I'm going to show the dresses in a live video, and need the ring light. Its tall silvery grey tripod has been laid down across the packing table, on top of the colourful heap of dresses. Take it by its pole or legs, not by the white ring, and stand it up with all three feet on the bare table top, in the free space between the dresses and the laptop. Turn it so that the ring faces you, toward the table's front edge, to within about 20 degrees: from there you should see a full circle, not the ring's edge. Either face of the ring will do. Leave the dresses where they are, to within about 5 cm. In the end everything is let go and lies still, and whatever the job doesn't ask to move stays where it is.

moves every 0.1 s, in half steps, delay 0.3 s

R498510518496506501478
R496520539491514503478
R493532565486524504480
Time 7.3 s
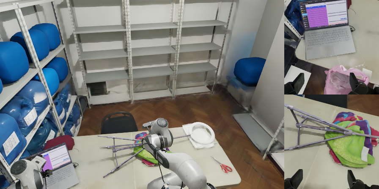C531 R508754495480589541591502540089e558701353 L335752419480589542592501540089e416702292

R491540585481530506491
R491542592479530506500
R489546597477532507500
R490546602477536507500
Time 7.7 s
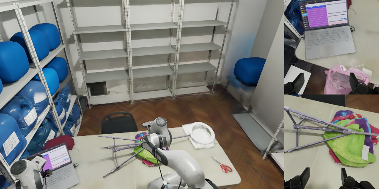C531 R508758499482590539594505533066e555694360 L335752419480589542592501540089e416702292

R490542594479534508500
R489544593479534508500
R488544595479536508500
R490538583481532506500
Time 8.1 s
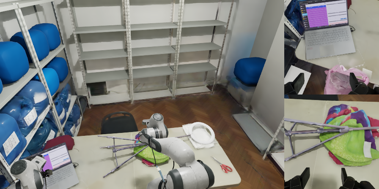C531 R506764510484593533598510519066e548683374 L335752419480589542592501540089e416702292

R487540586479536508500
R486544588479538508500
R488536574481532506500
R488542576479534508500
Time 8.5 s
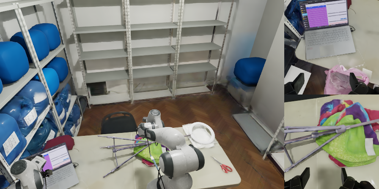C531 R505771520486596525599514502066e541676392 L335752419480589542592501540089e416702292

R485546577474540508500
R489534560479532508500
R489538560477534507500
R486542561474538508500
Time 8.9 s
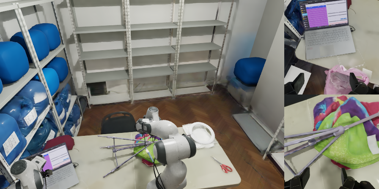C531 R503778532486597518597517481066e535674409 L335752419480589542592501540089e416702292

R483546564472544510500
R480552567469546511500
R479556565467546510500
R479556563467548510500
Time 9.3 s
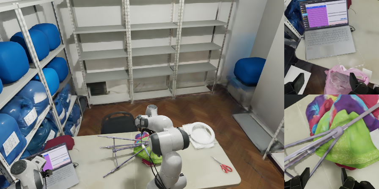C531 R502784539485598511592518465066e530675422 L335752419480589542592501540089e416702292

R479554556467548510500
R479552552467548510500
R477548545467548510500
R476546541467548512500
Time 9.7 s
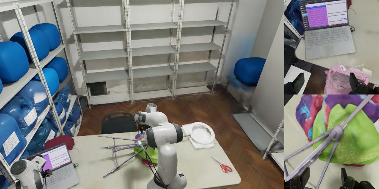C531 R499793547481598500579515440066e525680438 L335752419480589542592501540089e416702292

R476546534467548512500
R478544529467548510500
R483530520476534509500
R482526515479532508500
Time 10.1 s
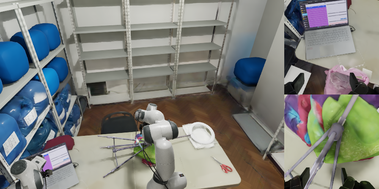C531 R496800552476597491564509424066e522685449 L335752419480589542592501540089e416702292

R482520509479530508500
R481518506479530508500
R486512504483522507500
R489512503485520506500
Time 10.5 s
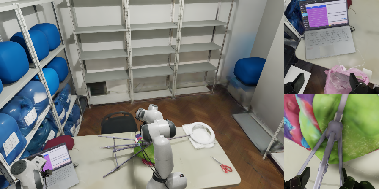C531 R494806555470594486549502413066e520690456 L335752419480589542592501540089e416702292

R487510500485520506500
R486510498483522507500
R486512498483522507500
R488512498483522507500
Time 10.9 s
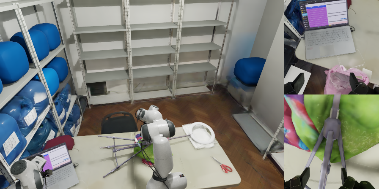C531 R493809555466593483539497408066e520693460 L335752419480589542592501540089e416702292

R489508501487516506500
R492502499490510505500
R492496499494506504500
R492494499495506503500
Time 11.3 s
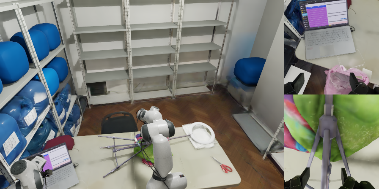C531 R491811555463591481530492405066e520695461 L335752419480589542592501540089e416702292

R492492499495506503500
R492492499495504503500
R494494498
hold
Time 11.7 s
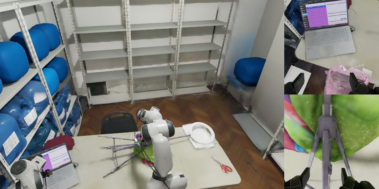C531 R491812555462590480528491405066e520695462 L335752419480589542592501540089e416702292

hold
hold
hold
hold
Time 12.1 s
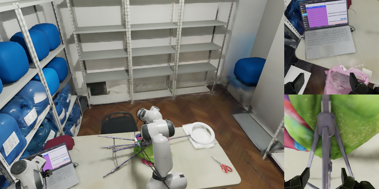C531 R490811555461590479527490404066e520695462 L335752419480589542592501540089e416702292

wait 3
R490522497
R479542493
R470566490
R461582491504500499500
R461584489507500498500
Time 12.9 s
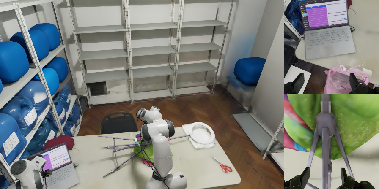C531 R490813554460589478527489404066e519697463 L335752419480589542592501540089e416702292

R466578487507498498500
R475562486507498498500
R483548488507498498500
R489534490506498500500
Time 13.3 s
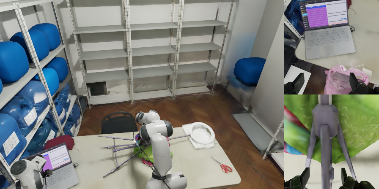C531 R485822553460589478526488404066e518700466 L335752419480589542592501540089e416702292

R492526493506498500500
R496518494506498500460
R496516492506498500460
R496516492506496500460
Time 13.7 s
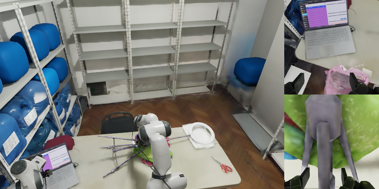C531 R482829552460589478526487404066e516702468 L335752419480589542592501540089e416702292

R496516492507496498460
R496516492507496498460
R496516492507496498467
R495514496507498498477
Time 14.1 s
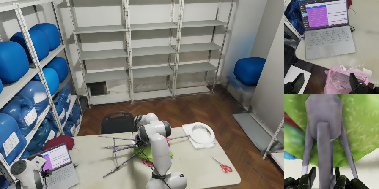C531 R482829552460589478526488404038e516702468 L335752419480589542592501540089e416702292

R494512498507498498479
R494512498507498498479
R494512498507498498479
R494512498507498498490
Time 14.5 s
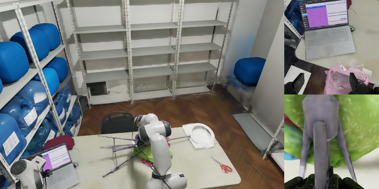C531 R482830551460589477526487404020e516702468 L335752419480589542592501540089e416702292

R494512498507498498490
R494512498507498498490
R496512499507498498490
R498490499507498498490
R500468500507498498490
R501426503507498498490
R503382503507498498490
R504344501507498498490
R504356495
R503342490
R504380487
R505412485
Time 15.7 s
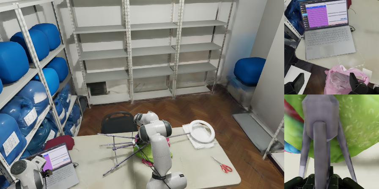C531 R482821553461590480527490404020e516699465 L335752419480589542592501540089e416702292

R504440487
R504458487
R504462487
R504460489
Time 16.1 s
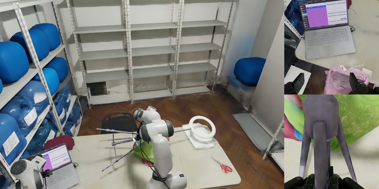C531 R482809553460589480527491404020e518694460 L335752419480589542592501540089e416702292

R503460490
R501466492
R500478494
R502494494
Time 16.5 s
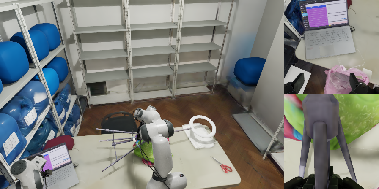C531 R482807553461590480527490404020e518693459 L335752419480589542592501540089e416702292

R501506496
R501510498
R499508502
R500506506
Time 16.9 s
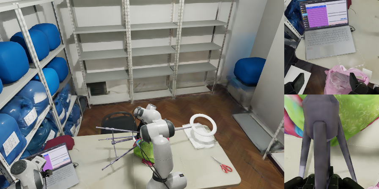C531 R482803552461590480527491404020e519691457 L335752419480589542592501540089e416702292

R499502508
R499502508
R494480506503498499490
R490456505503496497490
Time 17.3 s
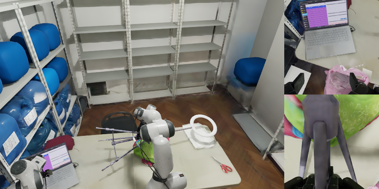C531 R482804551461590479527490404020e519691456 L335752419480589542592501540089e416702292

R475418500507488484490
R460386493511482474490
R446374484513476466490
R439376480514472463490
R438386478517472461490
R441398481519472460490
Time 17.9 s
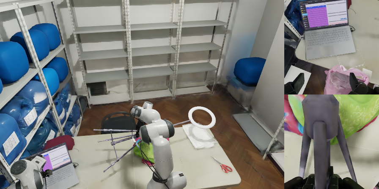C531 R479795551471594481533491406020e517689453 L335752419480589542592501540089e416702292

R438406484521472461490
R434408485521472461490
R427408485523472463490
R423408485524470464490
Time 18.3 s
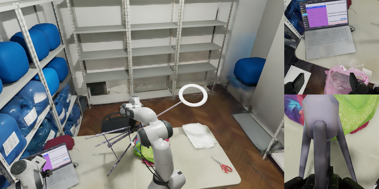C531 R469778547493599488545493411020e514685445 L335752419480589542592501540089e416702292

R419410484528470465490
R415410485530470466490
R413414484532470466490
R410418485532470466490
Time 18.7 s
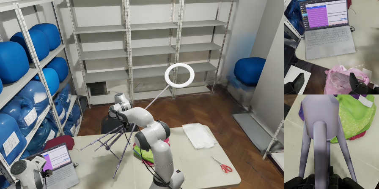C531 R458764543513599501557493418020e510683440 L335752419480589542592501540089e416702292

R410424485533468469490
R408428487533468469490
R411436490535470471490
R412442492535470471490
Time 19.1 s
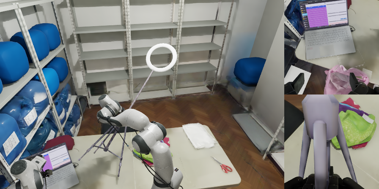C531 R445752538528594521568496427020e505683435 L335752419480589542592501540089e416702292

R432458501526478477490
R430464500528476478490
R425466503533474477490
R439474507527480482490
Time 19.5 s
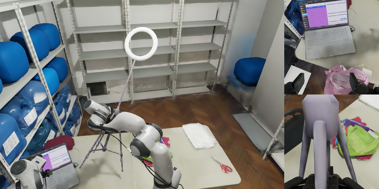C531 R432743534535584541578498437020e501683431 L335752419480589542592501540089e416702292

R430480502529476482490
R422482500533474481490
R416486500540468480490
R409494495544464481490
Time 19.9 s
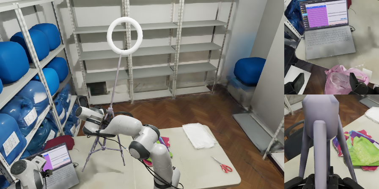C531 R423738531537574556584499445020e499683428 L335752419480589542592501540089e416702292

R404512490544462481490
R403524487546462481490
R415550491537470485490
R427570493527476488490
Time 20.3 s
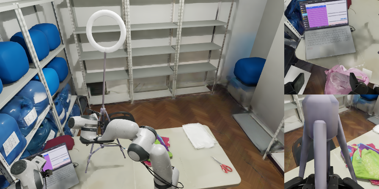C531 R411735529534557575591502458020e495684426 L335752419480589542592501540089e416702292

R437578498518482491490
R452560505513486492490
R464552507509488492490
R472544510506490494490
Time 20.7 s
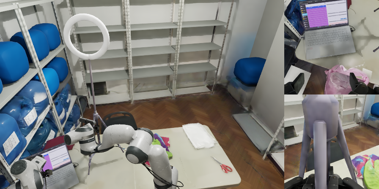C531 R402743526528544585594504467020e492686424 L335752419480589542592501540089e416702292

R476540509504490493490
R480526508504492493490
R482524509504492493490
R482522509504492495490
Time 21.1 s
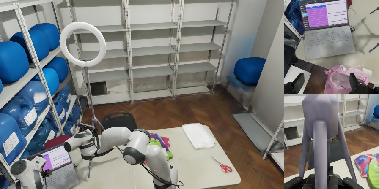C531 R399752525527541587595504469020e488688425 L335752419480589542592501540089e416702292

R482522509504490495490
R482522509504490493490
R484522510504492493490
R486522510504492493490
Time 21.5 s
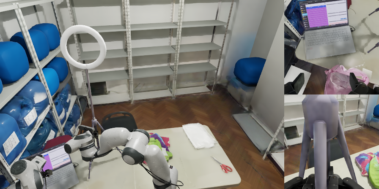C531 R399756525526542587595505469020e487689426 L335752419480589542592501540089e416702292

R484522510504492493490
R487522508504492495490
R487520508502492494490
R487518506502494494490
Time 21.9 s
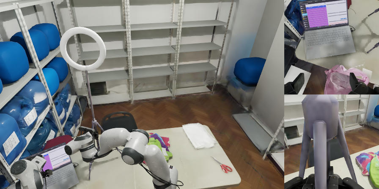C531 R399758525526541587595504470020e486690426 L335752419480589542592501540089e416702292

R487518506501494496490
R487518506501494496490
R487518506501494496490
R487518506501494496490
R492514506
R495512503
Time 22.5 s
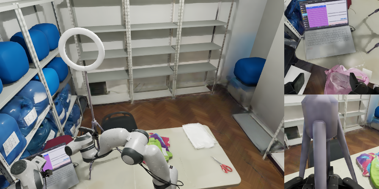C531 R398759526526540588595504470020e486690426 L335752419480589542592501540089e416702292

R496512501
R496512501
R497512501
R497512501
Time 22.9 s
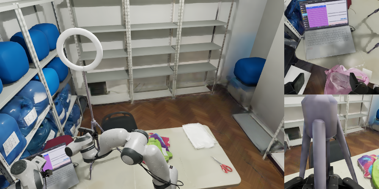C531 R397759526524538589596503472020e485690426 L335752419480589542592501540089e416702292

R498508499
R498502499
R498502499498498499519
R498502499498498499519
R498502499498498499519
R503502499499500497512
R506500500
R506498500
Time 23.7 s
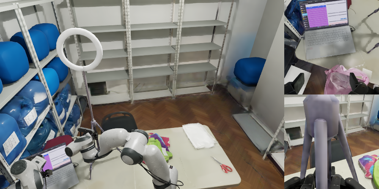C531 R396759527523539589596504473032e485690426 L335752419480589542592501540089e416702292

R506498500
R506498500
R506498500
R504498499
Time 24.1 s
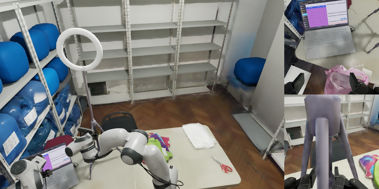C531 R396760527523539589596503474039e485690426 L335752419480589542592501540089e416702292

R504498499
R504498499
R499484477498504499540
R493470456498504499540
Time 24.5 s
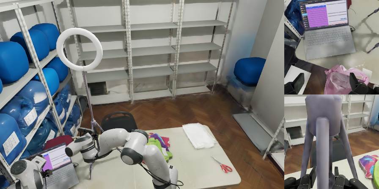C531 R396760527523539589597503474039e485690426 L335752419480589542592501540089e416702292

R481446416497502501540
R469426383497500501537
R464414360497500501527
R462410351497500501518
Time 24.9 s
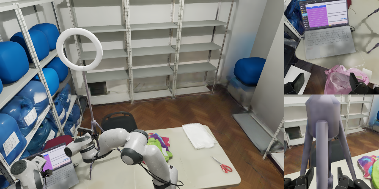C531 R396758525524538589596502473056e485690425 L335752419480589542592501540089e416702292

R476438393497500501508
R488468439
R498492480
R503502499
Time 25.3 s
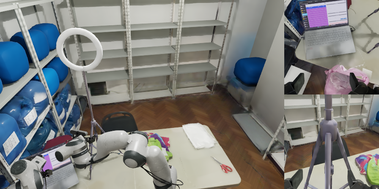C531 R391746506524538589596502474088e487688420 L335752419480589542592501540089e416702292

R501504498
R499502496
R496502494
R496500494
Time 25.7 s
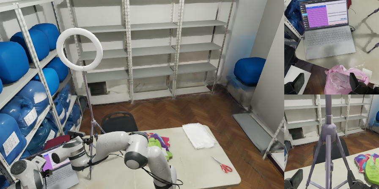C531 R390743502524538589596502474088e488687418 L335752419480589542592501540089e416702292

R495498496
R495500496
R497500497
hold
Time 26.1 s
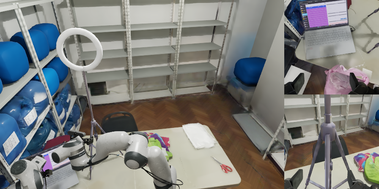C531 R390743501524539589596502473088e488687418 L335752419480589542592501540089e416702292

hold
hold
hold
hold
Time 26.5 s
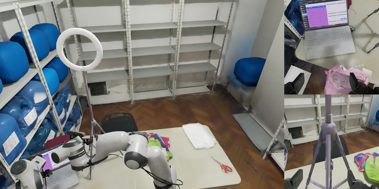C531 R390743501524539589596502473088e488687418 L335752419480589542592501540089e416702292

hold
hold
hold
hold
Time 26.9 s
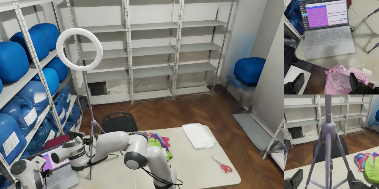C531 R390743501524539589596502473088e487687418 L335752419480589542592501540089e416702292

hold
hold
hold
hold
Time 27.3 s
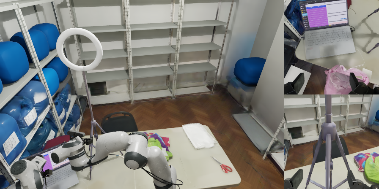C531 R390743501524539589596502473088e487687418 L335752419480589542592501540089e416702292

hold
hold
hold
hold
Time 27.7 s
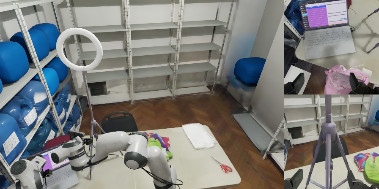C531 R390743501524539589596502473088e487687418 L335752419480589542592501540089e416702292

done
